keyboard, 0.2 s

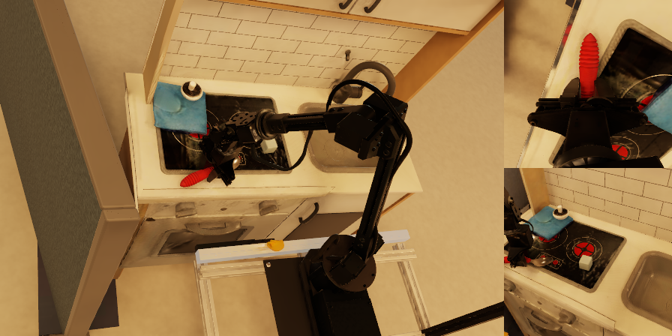R 233 833 501, 0 100 1, -60 -1 80, 19. Camera 916, 31 80 51, 93 -36 0

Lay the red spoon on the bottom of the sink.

> r8 w1 x19
